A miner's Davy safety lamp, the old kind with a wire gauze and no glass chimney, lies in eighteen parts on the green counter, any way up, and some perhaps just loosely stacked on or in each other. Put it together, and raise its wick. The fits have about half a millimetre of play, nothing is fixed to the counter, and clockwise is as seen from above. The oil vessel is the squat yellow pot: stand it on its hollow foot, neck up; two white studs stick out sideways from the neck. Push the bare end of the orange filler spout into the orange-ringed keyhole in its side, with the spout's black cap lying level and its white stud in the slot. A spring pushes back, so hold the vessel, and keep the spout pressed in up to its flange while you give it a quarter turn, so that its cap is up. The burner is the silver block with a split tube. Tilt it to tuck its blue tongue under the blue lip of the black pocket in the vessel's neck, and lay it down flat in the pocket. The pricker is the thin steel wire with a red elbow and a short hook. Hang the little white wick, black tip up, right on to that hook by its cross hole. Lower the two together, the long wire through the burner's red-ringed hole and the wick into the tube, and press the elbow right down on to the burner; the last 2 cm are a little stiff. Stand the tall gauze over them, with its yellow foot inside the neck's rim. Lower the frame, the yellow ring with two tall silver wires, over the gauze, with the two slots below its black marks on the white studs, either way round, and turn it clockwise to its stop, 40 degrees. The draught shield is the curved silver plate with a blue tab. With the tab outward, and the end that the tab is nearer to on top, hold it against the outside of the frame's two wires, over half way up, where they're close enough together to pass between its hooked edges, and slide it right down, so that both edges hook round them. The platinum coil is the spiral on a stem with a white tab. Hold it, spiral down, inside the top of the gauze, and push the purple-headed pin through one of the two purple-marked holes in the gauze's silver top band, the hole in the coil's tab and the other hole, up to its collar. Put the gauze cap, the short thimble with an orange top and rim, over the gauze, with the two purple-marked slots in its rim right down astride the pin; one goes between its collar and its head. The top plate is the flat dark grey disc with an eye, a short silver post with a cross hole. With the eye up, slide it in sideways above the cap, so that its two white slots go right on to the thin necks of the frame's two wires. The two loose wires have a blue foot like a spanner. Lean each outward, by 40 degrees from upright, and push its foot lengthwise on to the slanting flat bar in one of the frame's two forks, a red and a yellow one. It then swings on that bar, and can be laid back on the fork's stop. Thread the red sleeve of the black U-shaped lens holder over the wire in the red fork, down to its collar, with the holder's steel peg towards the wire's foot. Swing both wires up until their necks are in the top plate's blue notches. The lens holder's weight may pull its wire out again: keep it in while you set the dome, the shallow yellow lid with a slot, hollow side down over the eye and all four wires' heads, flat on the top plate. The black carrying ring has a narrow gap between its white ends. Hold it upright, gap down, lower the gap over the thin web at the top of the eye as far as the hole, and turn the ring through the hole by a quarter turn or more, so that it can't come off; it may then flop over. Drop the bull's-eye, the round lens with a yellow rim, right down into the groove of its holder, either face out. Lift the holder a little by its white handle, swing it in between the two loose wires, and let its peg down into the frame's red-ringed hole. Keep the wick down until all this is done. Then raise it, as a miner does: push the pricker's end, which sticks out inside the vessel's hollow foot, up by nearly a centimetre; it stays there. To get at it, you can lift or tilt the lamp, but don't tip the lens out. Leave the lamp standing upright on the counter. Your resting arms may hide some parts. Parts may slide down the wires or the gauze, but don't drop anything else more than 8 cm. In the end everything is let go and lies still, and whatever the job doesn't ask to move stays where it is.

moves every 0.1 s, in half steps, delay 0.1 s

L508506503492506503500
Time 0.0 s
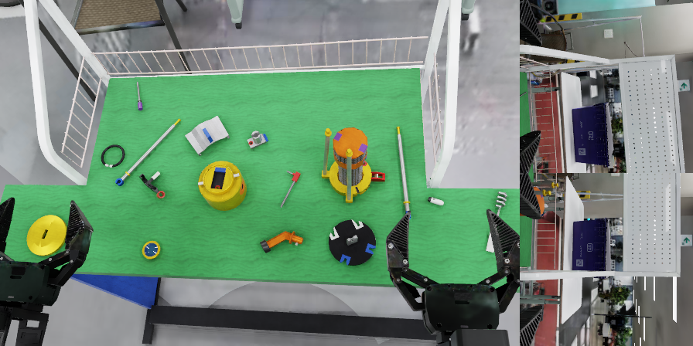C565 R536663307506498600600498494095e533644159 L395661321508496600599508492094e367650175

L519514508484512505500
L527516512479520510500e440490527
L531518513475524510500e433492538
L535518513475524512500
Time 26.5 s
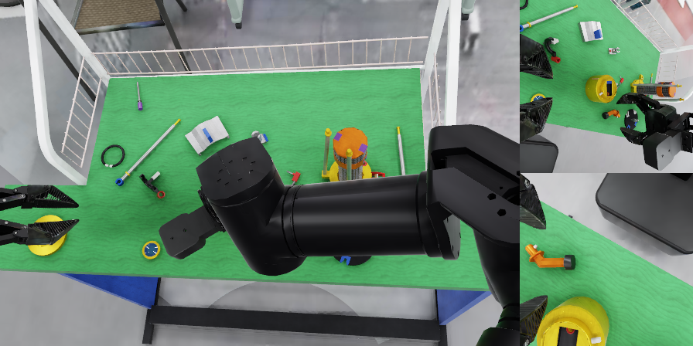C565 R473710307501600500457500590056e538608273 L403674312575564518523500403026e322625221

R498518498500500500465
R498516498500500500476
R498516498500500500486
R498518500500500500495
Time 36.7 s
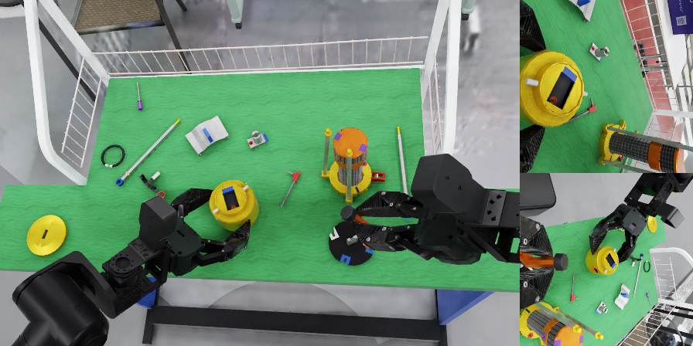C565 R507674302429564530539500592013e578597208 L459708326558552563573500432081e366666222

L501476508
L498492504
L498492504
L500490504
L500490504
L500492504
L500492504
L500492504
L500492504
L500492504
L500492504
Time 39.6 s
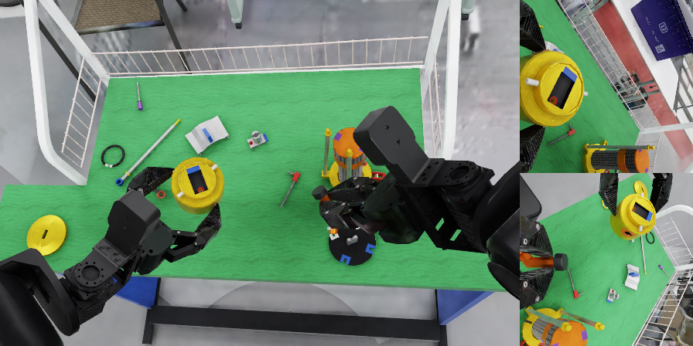C565 R496676311442574534567520572013e576601224 L451678324541552575574528439081e367666230

R466496529482526498490
R472498530482528498490
R472498528482528498490
R474498528480528498490
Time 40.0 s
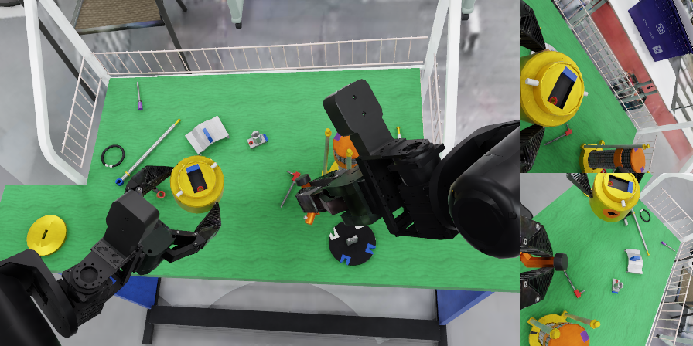C565 R488676317451580533582530549013e571604237 L451678324541553575574528439081e368666231

R472498528480526498490
R474500528482528498490 Le491496507
R474502526480528498490 Le491496509
R474502524480528498490 L496498502
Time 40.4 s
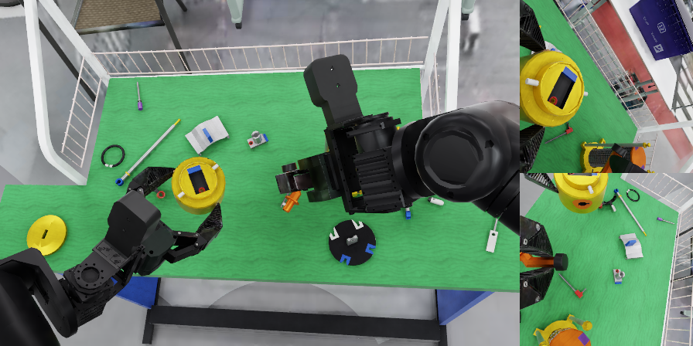C565 R483677322459586529590535526013e566606247 L451678324541553574574528439081e367666231

R474500528480528498490
R474500524480528498490e465518543
R472500526482528496490e463520541
R470500525480528498490
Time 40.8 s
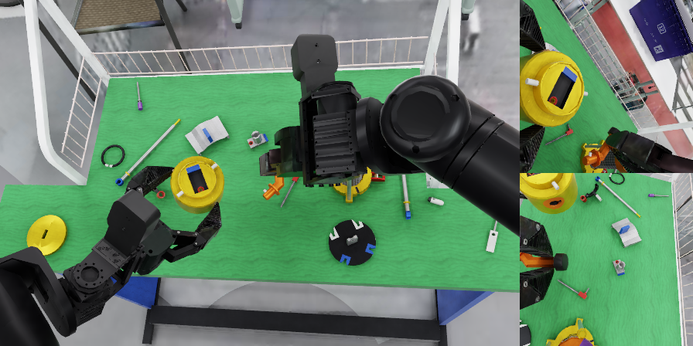C565 R478677326466591525594534504013e560608255 L451678324541553574574528439081e367666232

R470498525482526498490
R478500522486522497490
R479498518488518499490
R485498515490514499490 Le489494509
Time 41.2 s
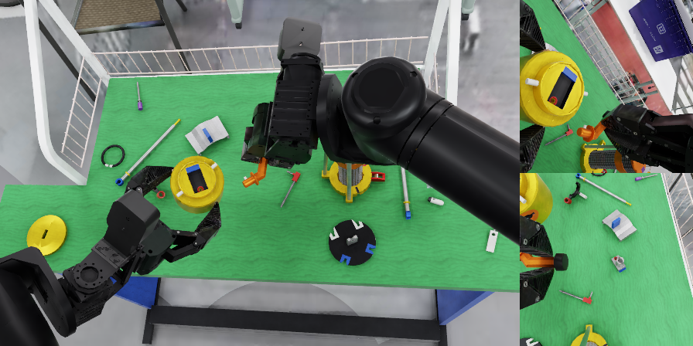C565 R473677330471594518593532483013e553610262 L451678324541553575574528439081e367666232

R487498513492512499490 Le489494509
R489498511494510499490 L497500506
R489498509494510499490 L498500504
R487498511492510499490
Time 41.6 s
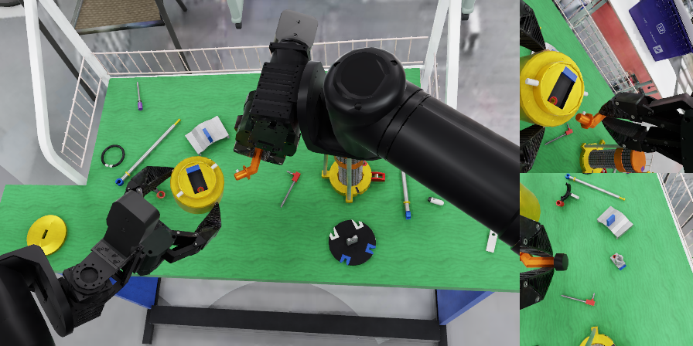C565 R471677332473595515592530474013e549611265 L451678324541553574574528439081e366665233

R489498509494506499490
R495498506
hold
hold
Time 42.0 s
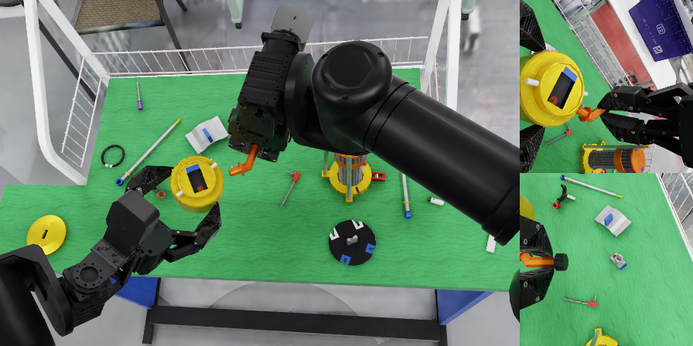C565 R469678333474596513591529470013e547611267 L451678324541553575574528439081e366665233

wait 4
R496500498498500498490
R490500497496500496490
R486498497
R486496497
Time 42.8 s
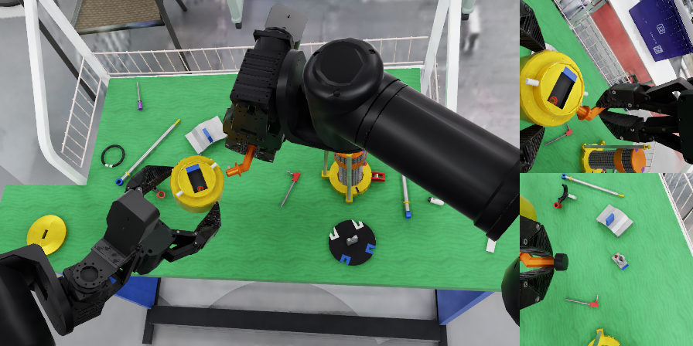C565 R467677332476596511591527470013e545611268 L451678324541553575574528439081e366665233

R486496495
R483496491
R483496491
R483498491
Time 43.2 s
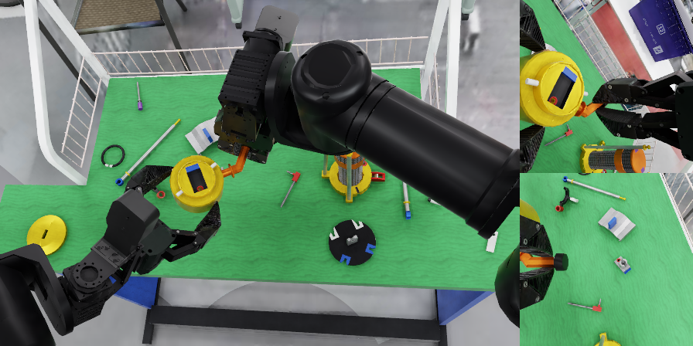C565 R465676331476596512591527470013e544611269 L451678324541553575574528439081e366665233

R485498493
R487498493
R485498493
R481496492
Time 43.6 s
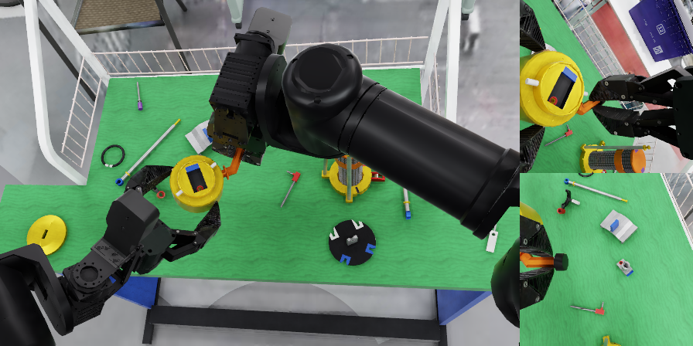C565 R463676331476596512591526469013e543611269 L450678324541553575574528439081e366665233

R485496493
R492498495
R492498495
R492498495
R492498495
R492498495
R492498495
R494498497
R494498497
R494498497510500505490
R494496497519502508490
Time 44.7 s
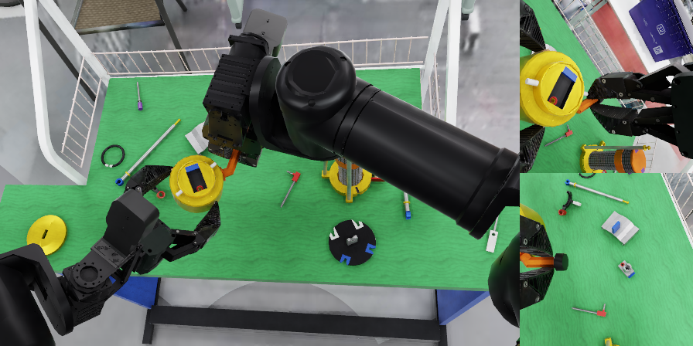C565 R462676331475595517591529470013e546612267 L450678324540553575574529440081e366665233

R494494495523502512490
R494494495527502512490
R495494492529504514490
R495494492527504514490
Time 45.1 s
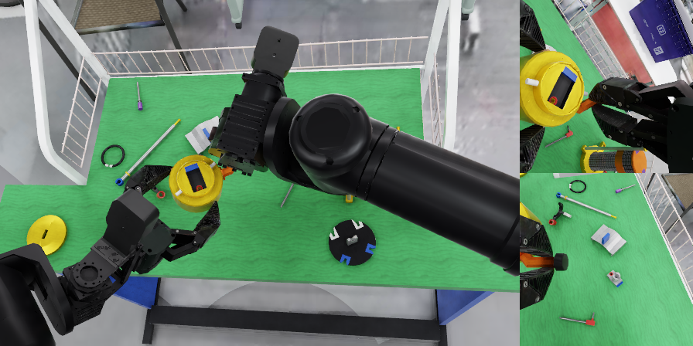C565 R462675331469588536587542474013e554615259 L450678324540553575574529440081e366665233

R495494492527504514490
R495494492527504514490
R495494492527506514490
R495496492527506514490
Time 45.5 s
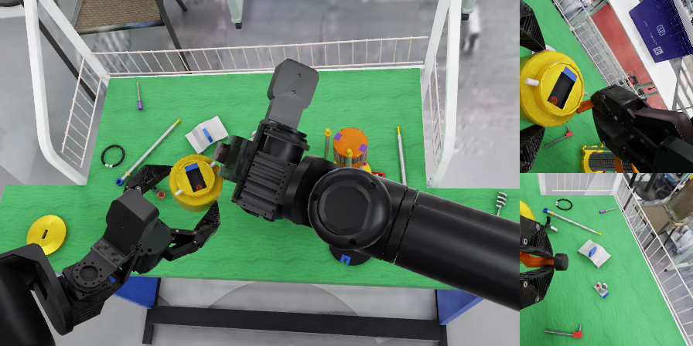C565 R463674331464577553583553480013e559618251 L450678325540553575575529440081e366665233

R495496490529504514490
R495496490529504512490
R495498490527504512490
R495498490527504514490
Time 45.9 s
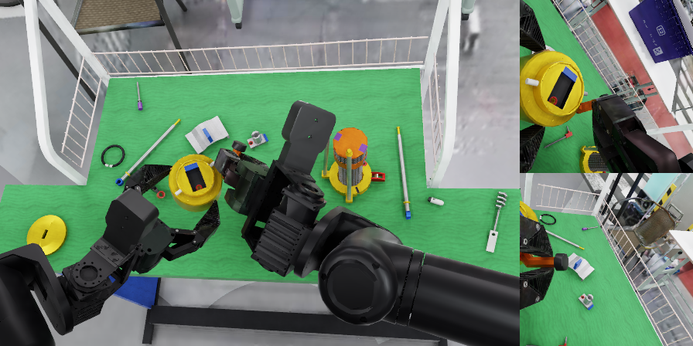C565 R463673330461560569577562489013e562624243 L450678325540553575575529440081e366665233

R495498490527504514490e502540458
R497498490527504514490e497542460
R497498492527504514490
R495500492527504514490
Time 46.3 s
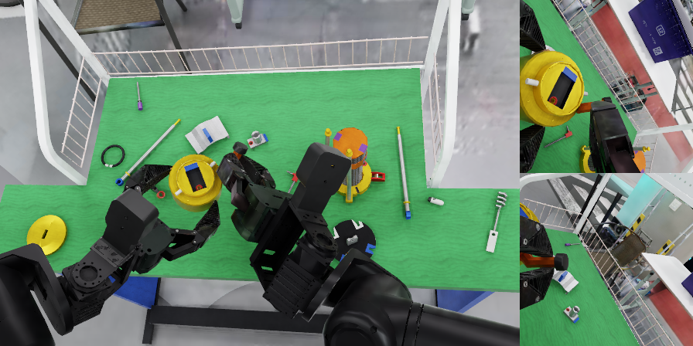C565 R463672329459541582571570500013e562631236 L450677324540552575575529440081e366665233

R495500492527504514490
R495500492527504512490
R495500490527504512490
R495500492529504514490
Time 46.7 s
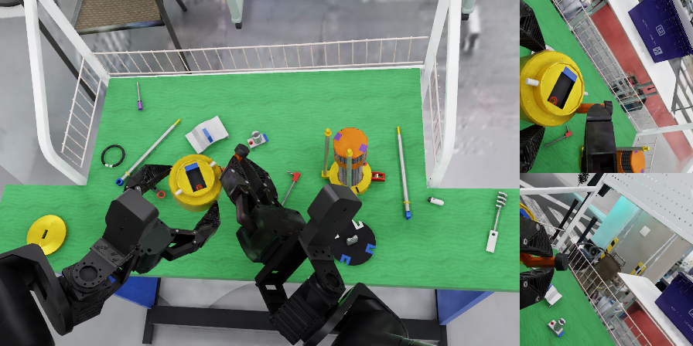C565 R464672329460520590565575512013e558639231 L450677324540552575575529440081e366665233

R495500492529504512490
R495500492529504512490
R495500492529504512490
R495500492529504512490
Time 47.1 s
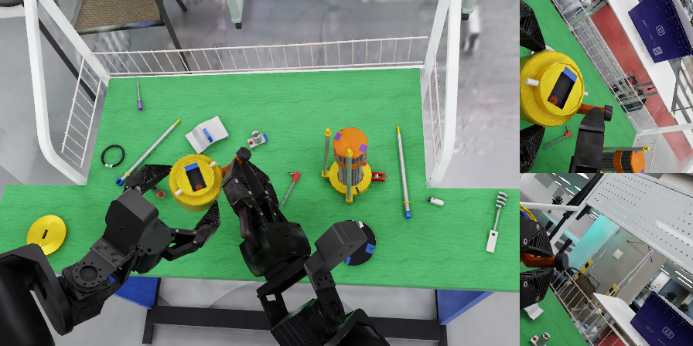C565 R464671328464494593558577528013e550650227 L450677324540552575575529440081e366665233

R500500494529504512490e448548476
R501500494529504510490e446546478
R500500496516504505490
hold
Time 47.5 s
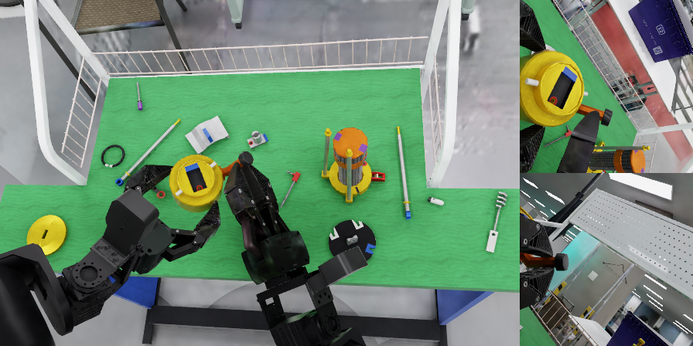C565 R465672327467478592555575537013e543656225 L450678324540553575574529440081e366665233

hold
hold
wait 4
R500498498500500500516
R502500498500500500516
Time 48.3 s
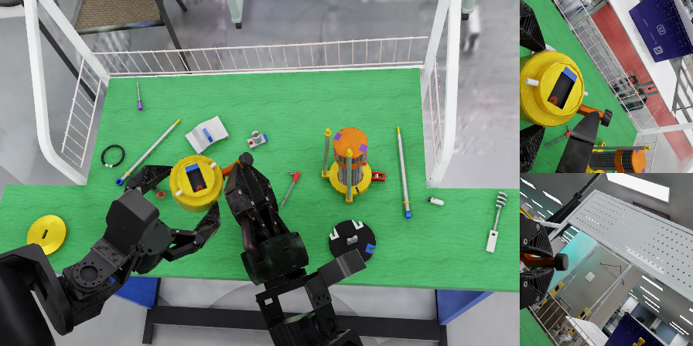C565 R464671327468478592555575537018e542657225 L451678324541553574574528439081e366665233

R500498498500500500514
R502502500500500500506 L494498504
R504504500 L494496504
R504504500 L494498504
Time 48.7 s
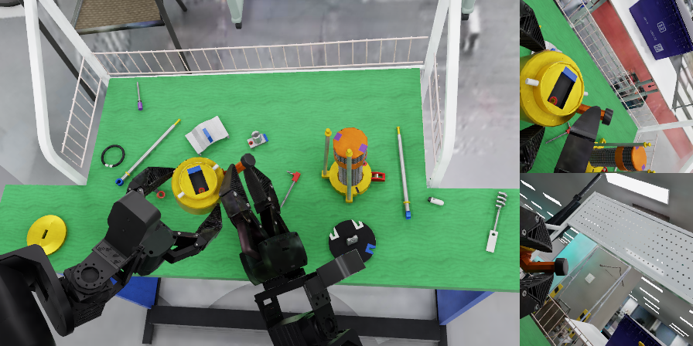C565 R464671327467477592554575538027e542657225 L451678323541553574574528439081e366665233

R504504502 L494498504
R504504502 L494498504
R504504502 L494498504
R504504502 L494498504
R504504502 L496498502
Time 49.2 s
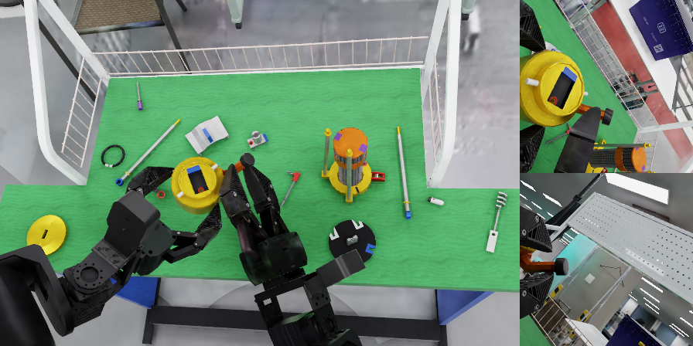C565 R464671327467477592554575538027e542657225 L451678324541553574574528439081e366665233

R504504500
R504502500
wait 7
R506506479 L504512502500512498490
R515510459 L508526503500522496490
